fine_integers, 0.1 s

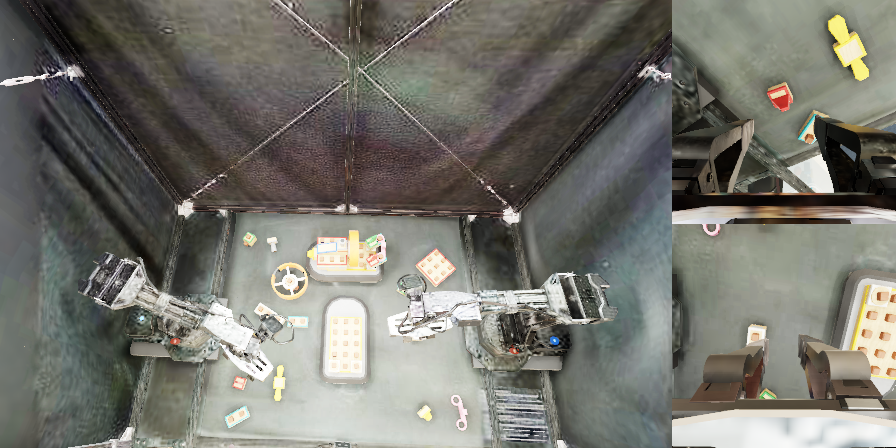R -42 -177 212, -14 -2 -99, -14 99 0, 27. L -121 271 140, -15 16 -97, -60 -80 -4, 52. Camera -219 19 1228, 44 2 -90, 3 -100 0
-4230,-17678,21195,2143,-29924,194,2670,-12091,27142,13970,-28657,9431,2976,5228

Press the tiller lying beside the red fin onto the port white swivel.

-2915,-21696,21584,1522,-30309,252,2724,-15379,26789,12456,-27908,11225,3515,5300
